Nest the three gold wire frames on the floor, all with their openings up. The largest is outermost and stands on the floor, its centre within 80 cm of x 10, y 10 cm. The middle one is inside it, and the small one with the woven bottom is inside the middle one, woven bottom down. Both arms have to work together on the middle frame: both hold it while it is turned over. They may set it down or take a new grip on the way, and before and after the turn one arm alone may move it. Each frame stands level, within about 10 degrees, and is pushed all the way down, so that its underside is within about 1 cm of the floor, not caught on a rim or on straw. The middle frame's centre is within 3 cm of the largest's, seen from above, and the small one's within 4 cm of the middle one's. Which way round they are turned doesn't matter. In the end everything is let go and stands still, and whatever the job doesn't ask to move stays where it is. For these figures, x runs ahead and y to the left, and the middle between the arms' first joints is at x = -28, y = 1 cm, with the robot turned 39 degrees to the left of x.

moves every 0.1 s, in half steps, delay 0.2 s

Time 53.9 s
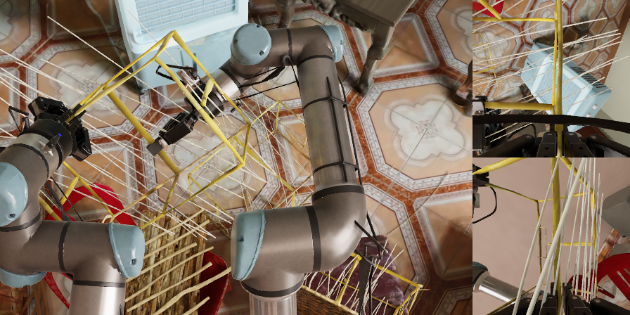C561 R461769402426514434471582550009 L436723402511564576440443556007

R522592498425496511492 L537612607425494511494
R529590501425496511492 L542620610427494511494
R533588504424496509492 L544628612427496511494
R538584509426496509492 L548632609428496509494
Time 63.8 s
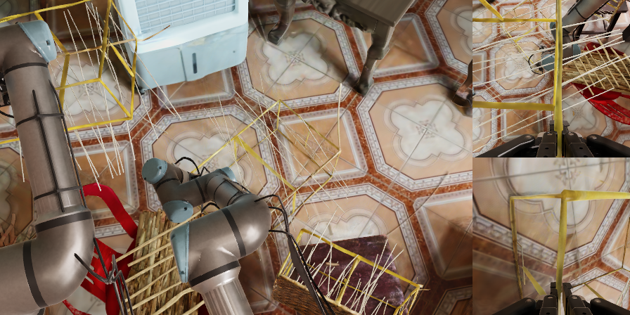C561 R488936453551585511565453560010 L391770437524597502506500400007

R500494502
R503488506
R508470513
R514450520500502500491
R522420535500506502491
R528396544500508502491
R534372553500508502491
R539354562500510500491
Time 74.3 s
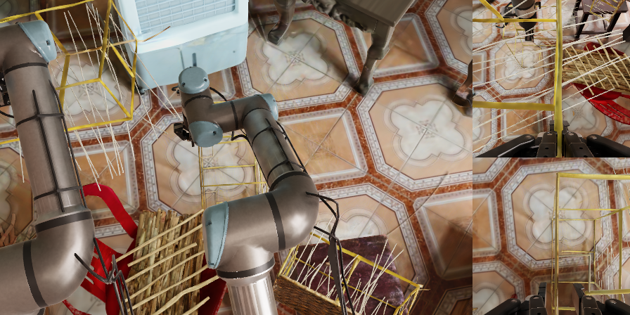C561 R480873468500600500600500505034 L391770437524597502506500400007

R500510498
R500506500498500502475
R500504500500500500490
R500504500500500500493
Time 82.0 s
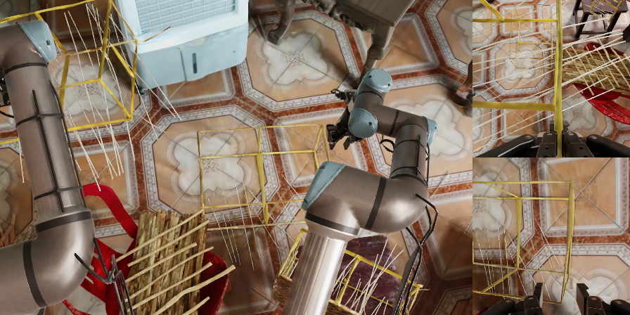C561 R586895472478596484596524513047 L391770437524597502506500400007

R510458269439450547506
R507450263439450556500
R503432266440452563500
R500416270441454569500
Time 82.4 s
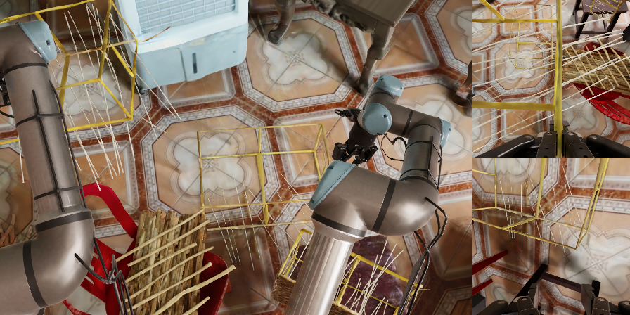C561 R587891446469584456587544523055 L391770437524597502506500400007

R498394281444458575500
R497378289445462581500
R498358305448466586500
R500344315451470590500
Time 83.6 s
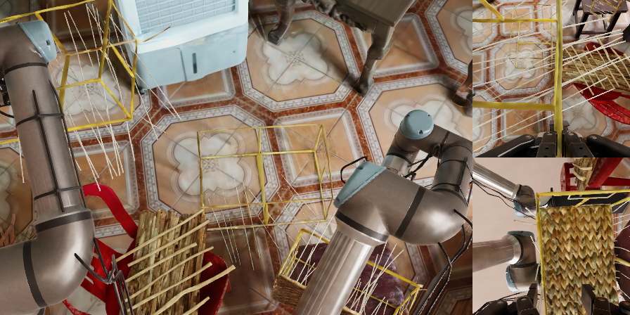C561 R587849386451503413506600500055 L391770437524597502506500400007

R502484489497500509500
R503492493
R501496496
R502496498
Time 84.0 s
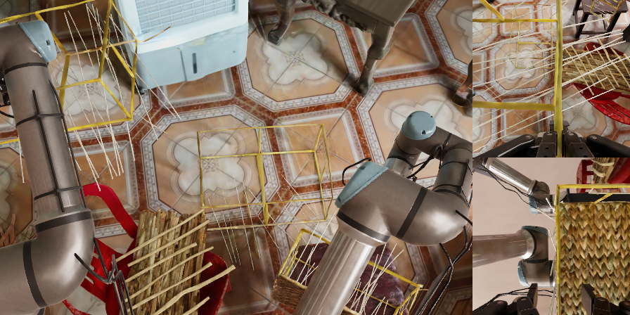C561 R588846384452498413500600498055 L391770437524597502506500400007

hold
hold
hold
hold
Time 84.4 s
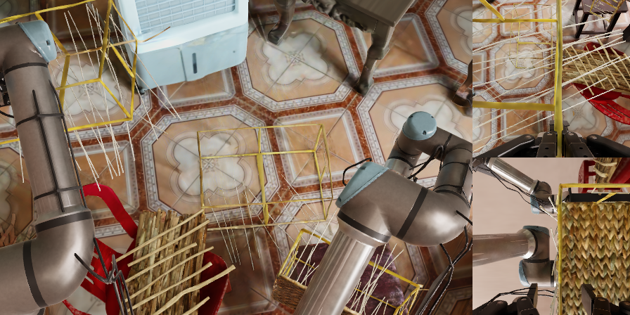C561 R588846384451498413499600498055 L391770437524597502506500400007

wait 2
R497502492
R493500485
R485500464
R476500447500502498500
R467500429
R461498416
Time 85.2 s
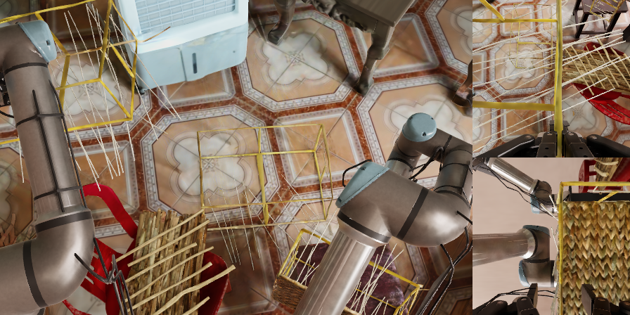C561 R587845381451498413499600498055 L391770437524597502506500400007

R461498416
R462498422
R469500439
R475500454
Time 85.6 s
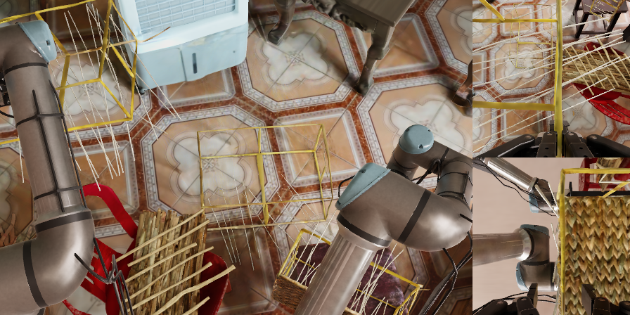C561 R582845372451498413500600498055 L391770437524597502506500400007

R485500470500502500460
R491500483500502500460
R497500492500502500460
hold
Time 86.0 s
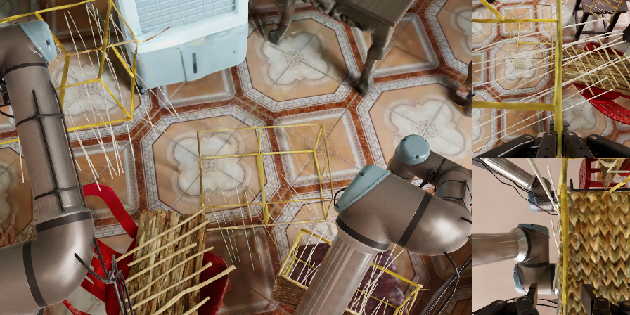C561 R580845366450498413500600498055 L391770437524597502506500400007

R500500500500500500460
R500502500500500500469
R498500500500500500484
R498500500500500500485
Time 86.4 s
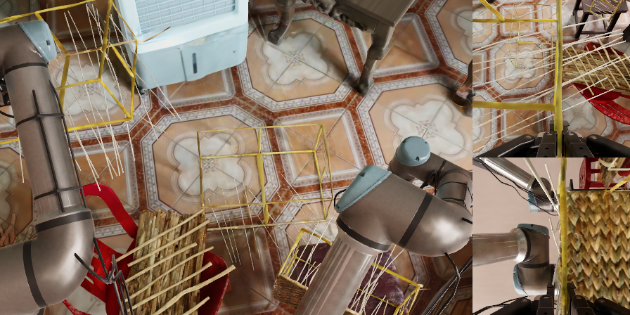C561 R580845366450498413500600498015 L391770437524597502506500400007

R498500500500500500489
R500500500500500500493
R500500500500500500493
R500494500500500500493
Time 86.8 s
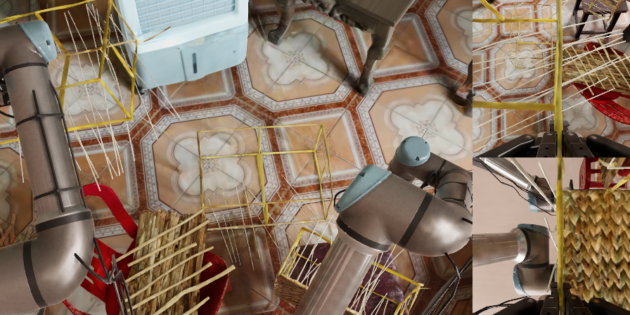C561 R579845366450498413500600498008 L391770437524597502506500400007

R500488500
R500472502
R503456504502500498493
R511438514509498496493 L509504503
R519424525517498493493 L519506505
R532412545528496489493 L543514511498500502494
R545404561538494483493 L566518515497502505494
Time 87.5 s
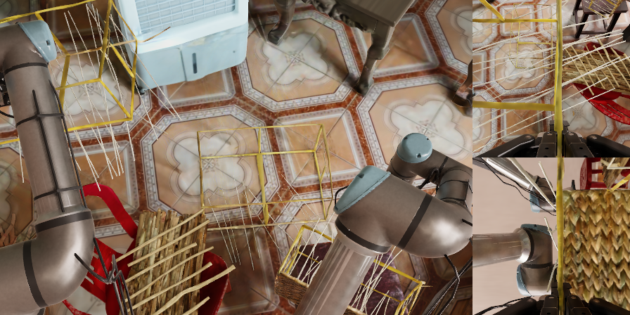C561 R580839367450500413501600500008 L391770437524597501506500400007

R559402583551492479493 L600526523495502509494
R570404599562492473493 L627536530494502511494
R581408614570490469493 L657544537494502513494
R587412623578490468493 L678552541494500513494
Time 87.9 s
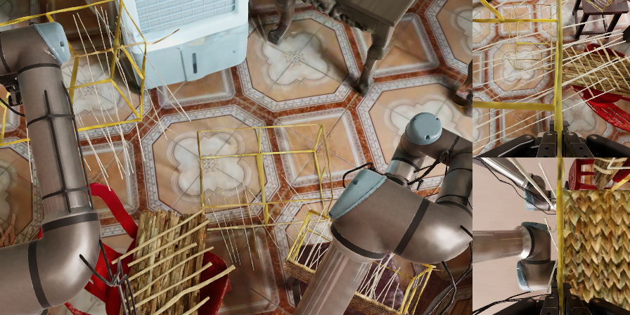C561 R586828375453519414508598517008 L400773439522598500505499400007

R592422628579490466493 L693556545493500516494
R595430633581490465493 L701558545493500516494
R598448637581490465493 L705560547493502516494
R600462641581488465493 L707560546493502516494
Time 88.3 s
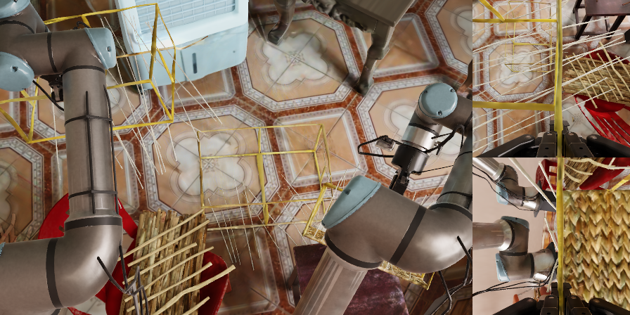C561 R596819390461551423519586547008 L421779445516599497505496400007

R605484644581488465493 L708562548493502516494
R608500647581488465493 L708566548493502516494
R610516649583490465493 L710568548491502518494
R610528651583490465493 L710566550493502518493
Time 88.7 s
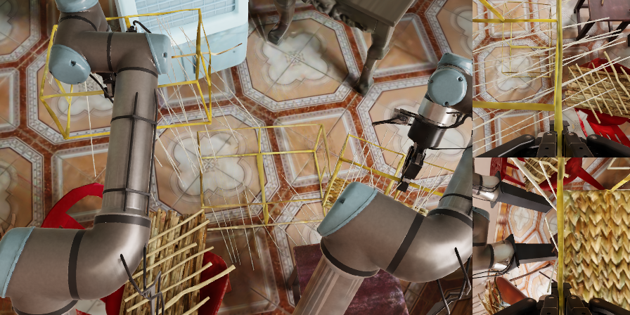C561 R608816406473579444527562574007 L446787451510599493505493400007

R605532644579490466493 L708566548493500518494
R600534637573492467493 L705568547493500516494
R588528618564492470493 L696578540492500514494
R577524602555494476493 L687588536492500514494
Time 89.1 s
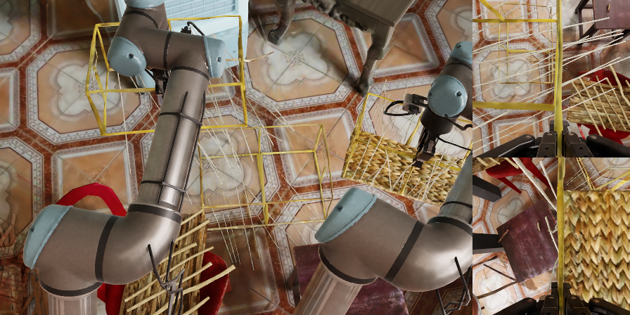C561 R620820424488596473530529591007 L471794457503599490505490401007

R559518579544494482493 L669604525494502511494
R545514559532496486493 L655620517495502509493
R529508537521498490493 L636638508497502507494
R518504521513498494493 L622652501
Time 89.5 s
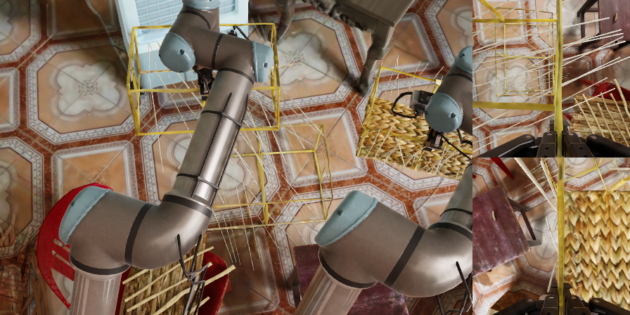C561 R629823436497600495529506595007 L493805461497599487505487401007

R510502510508500497493 L610666493
R507500505 L603672488
R504500501 L599676486
L599678484
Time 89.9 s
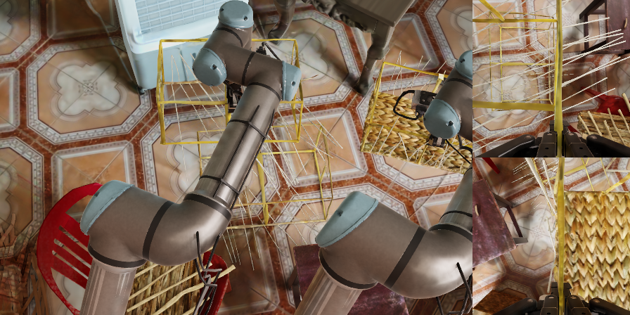C561 R631823439500600500529500596008 L507823461496599487505487401007

L597678485
L596678483
L593672484
L589664484
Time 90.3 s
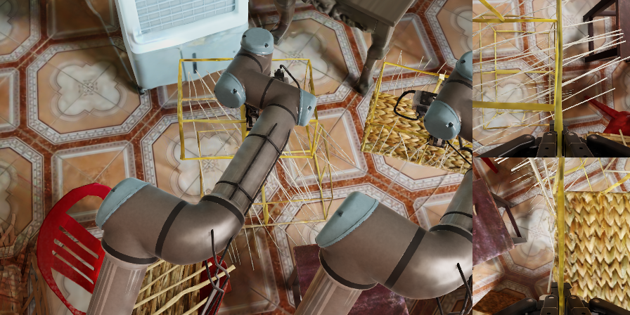C561 R631823439500600501529499596007 L519844460496599487505487401007

L577644486
L567626488
L551596491
L537574491
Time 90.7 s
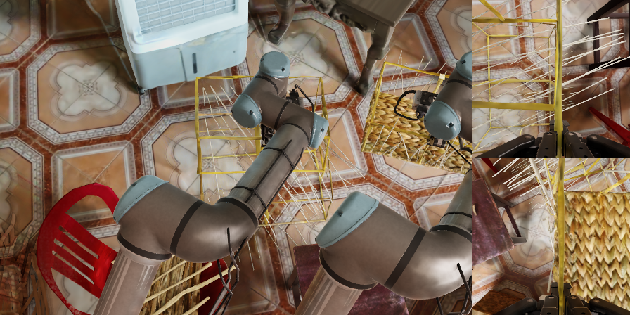C561 R631823439500600501529499596007 L529863458496599487505487401007

L525548493
L515530495
L508518497
L504510497
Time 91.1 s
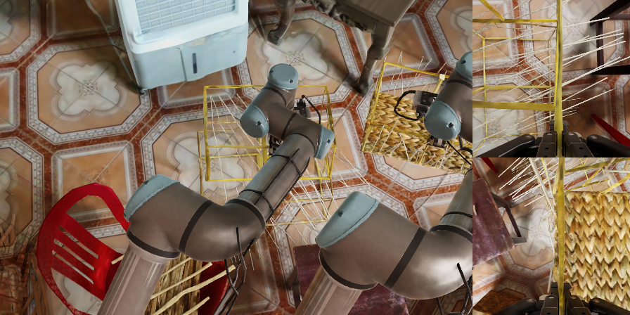C561 R631823439500600500529500596007 L533871457496599487505487401007

L502506498
L502504498
hold
hold
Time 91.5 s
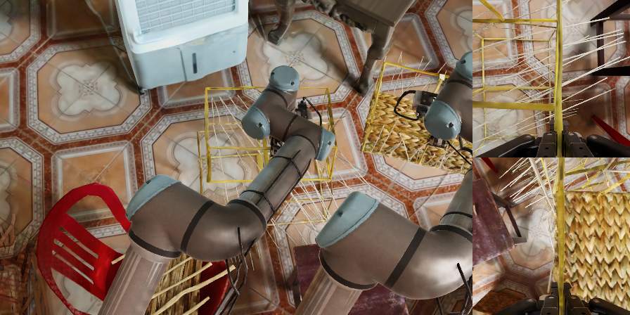C561 R631823439500600500529500596007 L534872457496599487505487401007

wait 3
L500514500
L500530498
L499560496
L501586494
L502600498
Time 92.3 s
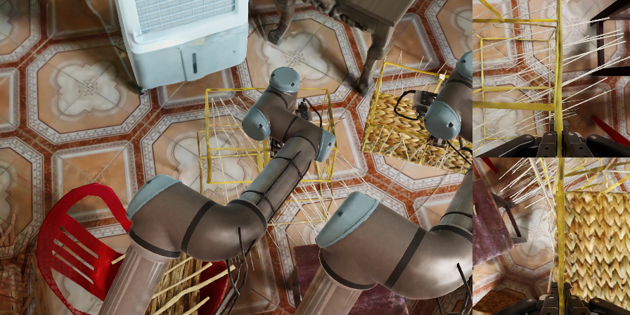C561 R631823439500600501529500596007 L534874457496599487505487401007

L500606502
L500602512
L500596520
L498592525502498500493
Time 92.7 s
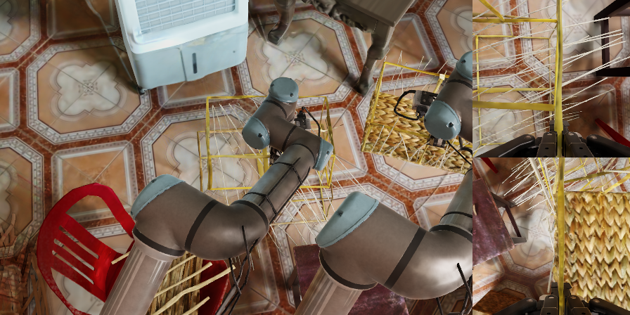C561 R631823439500600501529499596007 L534886457495599487505487401007

L497588527504498499493
L497592517510498500493
L497596507514500500494
L497602496518500501494
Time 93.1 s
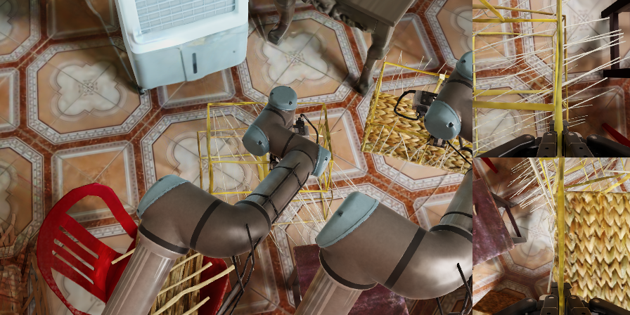C561 R631823439500600501529499596007 L534898459496599487505488401007

L500608486518500501494
L501608482520500500493
L498610480518500501493
L499608482516500501493
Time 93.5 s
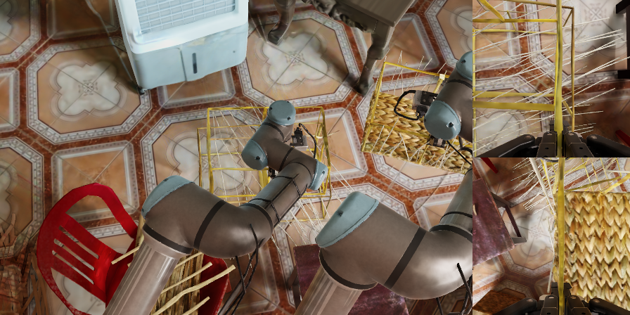C561 R631823439500600501529499596007 L534910459496600495506495400007

L500606486513500502493
L500602488508500501493
L501600492
L499598494
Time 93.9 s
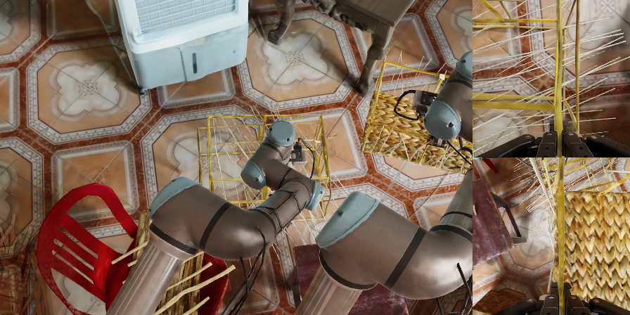C561 R631823439500600501529499596007 L534923456495600501506501400007

L499596494
L502578498
L502564500
L502542500
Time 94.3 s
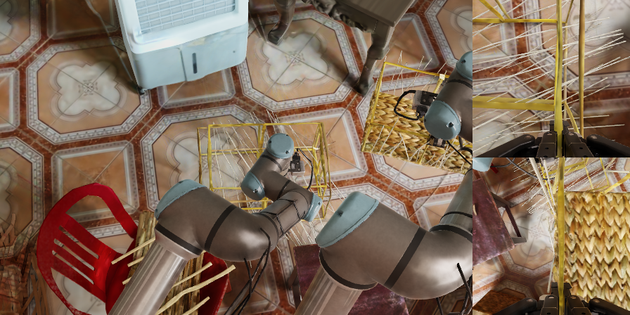C561 R631823439500600501529499596007 L534935455495600502506502400007

L500526502
L500512502
L500506502
hold
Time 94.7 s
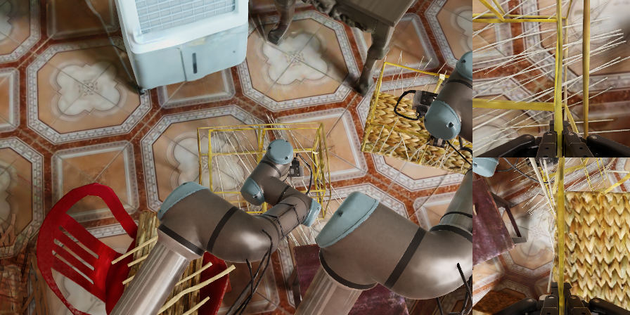C561 R631823439500600501529499596007 L534940455495600502506502400007

hold
hold
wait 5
L500498502500500500514
L501496504500500500510
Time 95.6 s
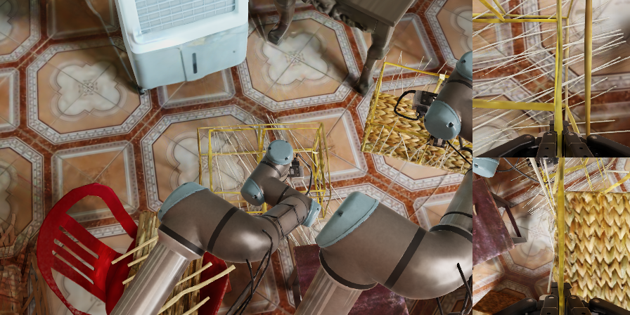C561 R631823439500600501529500596007 L534940455495600502506502400007

L501496504500500500510
L499496504500500500510
L498490502
L498482502
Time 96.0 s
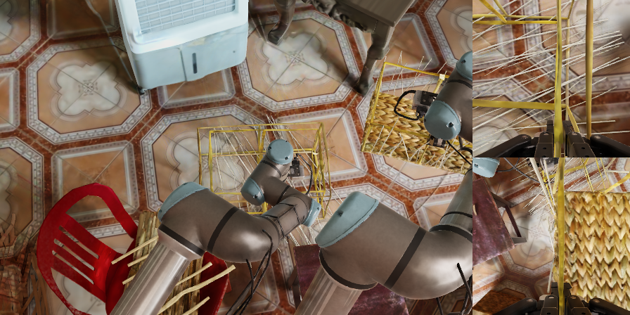C561 R631823439500600501529500596007 L534940456495600502506503400018

L498462500
L498440500
L498412498
L498390498
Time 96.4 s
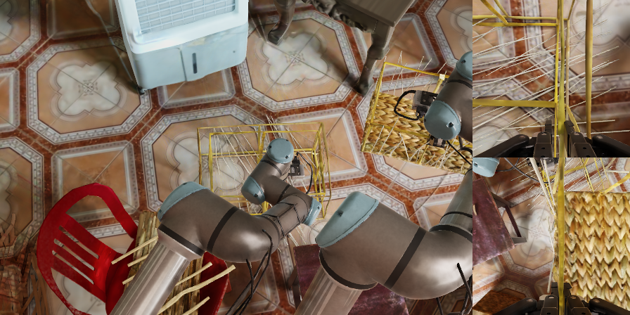C561 R631823439500600501529500596007 L534937456495600502505503400017

L490366500
L482350501500500498500
L458344505499500492500
L441344511500500488500
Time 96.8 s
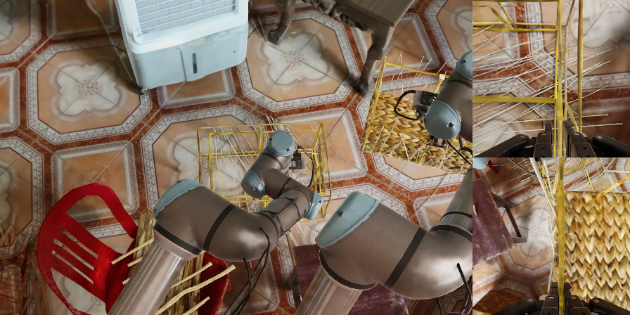C561 R631823439500600501529500596007 L534924456495600502505503400017

R494502503498498500493 L411350516499500482500
R491506506 L388356522500500478500
R476518512498494500493 L365364528499500474500
R465526518498492500493 L347368533499500470500
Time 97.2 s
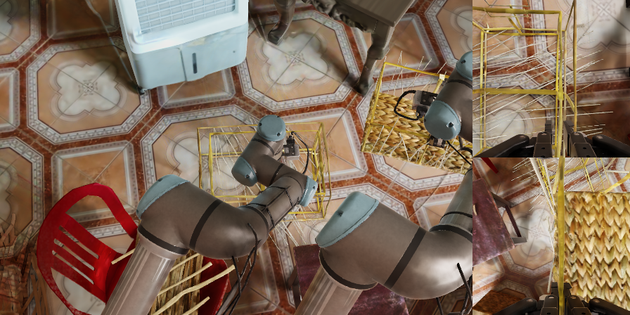C561 R631824439500600500529500596007 L526906458501600502506502400017

R446542526496488501493 L336372537498500468500
R431556533494486501493 L328374539500500465500
R414572540492482499493 L324376539500500465500
R403582546492480499493 L322376540500500464500
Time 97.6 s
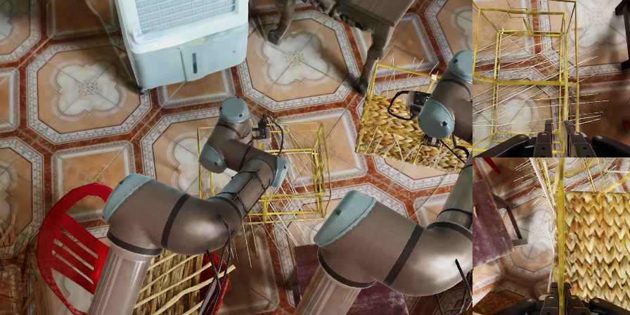C561 R626827441499600499525501597007 L508890462513599501506501400017

R393590550492478499493 L322376540500498464500
R387594553492478501493 L322374540500498464500
R384596553490476502493 L323374542500498464500
R384596553490476502493 L322374540500500464500
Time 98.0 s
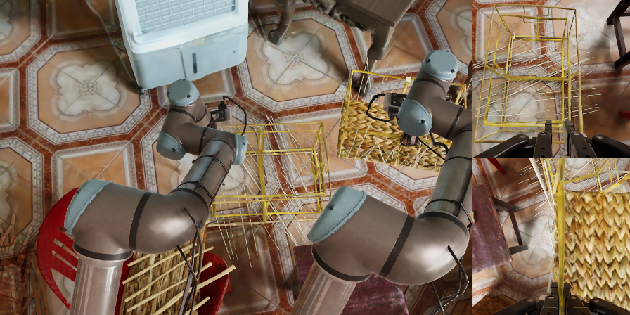C561 R614837447500600495517505598007 L487876467528596501506499400017

R384596555490476502493 L322374540500500464500
R384594555492476499493 L322372540500500464500
R390590554492478499493 L330378538500500465500
R393586552492478499493 L338388537498500468500
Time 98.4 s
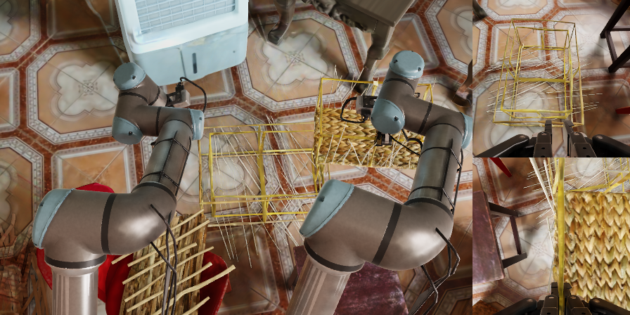C561 R600849453499600491507509599007 L466861472542591501506498400017

R408574545494480501493 L357406532499500472500
R420564539494484501493 L377418526500500476500
R440548529496488501493 L404438519499500482500
R455536522496490501493 L429454513500500486500
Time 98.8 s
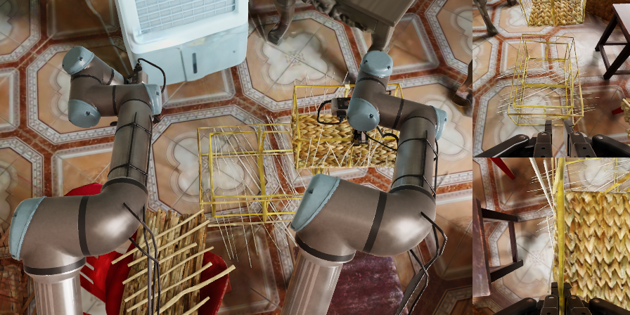C561 R588859459500599488499512599007 L447848477553585500505497400017

R472522515498494500493 L455472508498500490500
R483514509 L472484505
R491506506 L484492503
R496502503 L492498501
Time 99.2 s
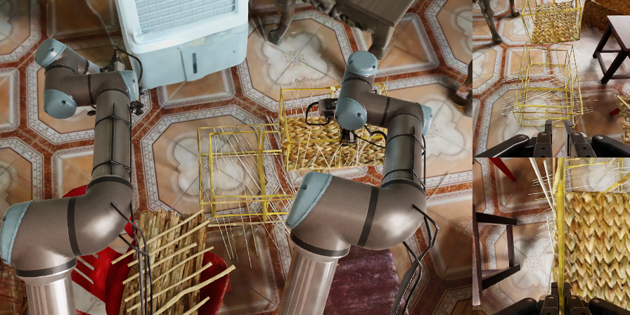C561 R583863461500599486495514599007 L439842478558582500505496400017

L496500499
hold
hold
hold
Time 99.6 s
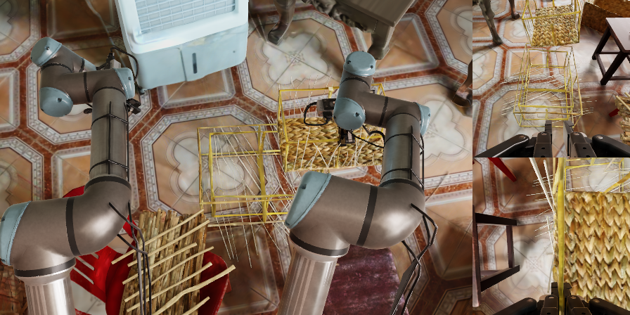C561 R582864461500599486495514599007 L438842479559581500505496400017

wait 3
R486510500
R470518501
R434540504
R401562503
R373578506
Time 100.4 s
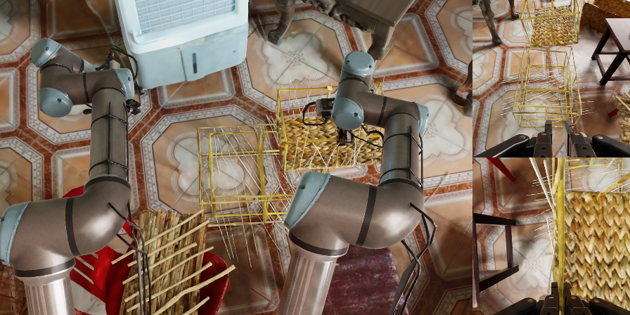C561 R580865462501599487495514599007 L438842478559581499505496400017

R353590506
R343598506
R337600507
R334602505
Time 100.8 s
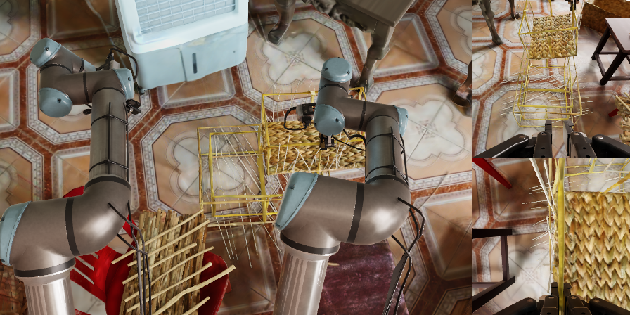C561 R565874463501599486495514599007 L438842478559581500505496400017

R332602505
R348604505
R367604505
R403606505
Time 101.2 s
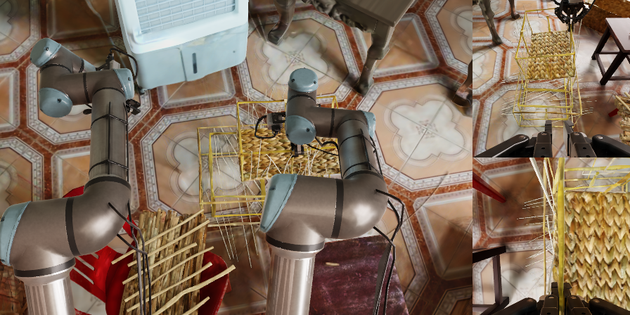C561 R545886464501599486495514599007 L438842478559581500505496400017

R436606505
R461602511
R478596516
R487594519502502500493
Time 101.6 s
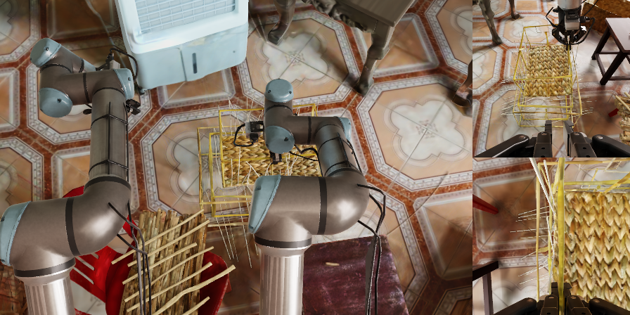C561 R534899465501599486495514599007 L438842478559581500505496400017

R491592518504502499493
R490596510510502500493
R488602500514502501493
R486606492516500501493
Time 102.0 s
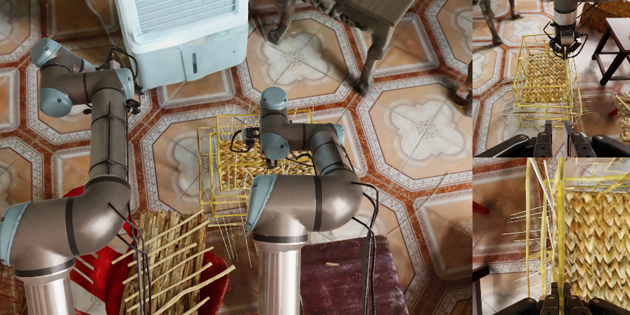C561 R533910467501599487495513599007 L438842478559581500505496400017

R485610484518500501493
R485610482518500501493
R484610480518500501493
R487608482514500501493
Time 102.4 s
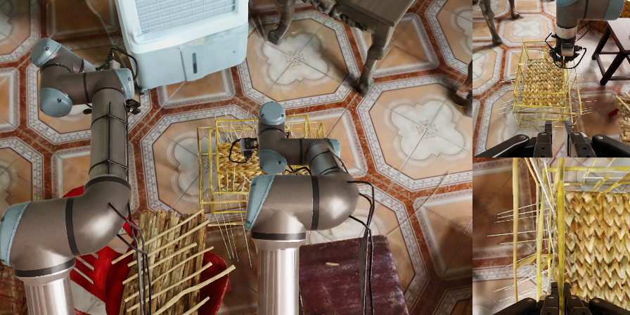C561 R531923466501600495495505600007 L438842478559581500505496400017

R489606484511500502493
R494602487506500501493
R496598489
R498582490
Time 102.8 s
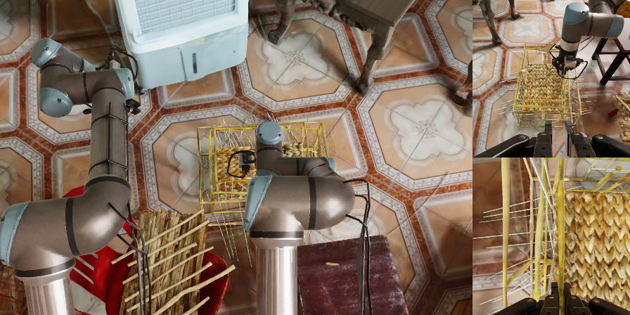C561 R530936465500600501495499600007 L438842478559581500505496400017

R499566494
R499544496
R499528496
R500514498
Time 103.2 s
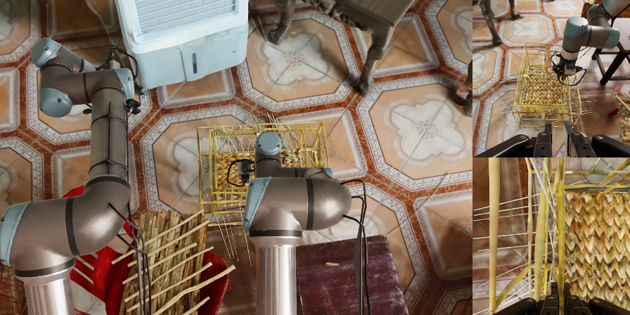C561 R529945463500600501495499600007 L438842478559581500505496400017

R500508498
hold
hold
hold
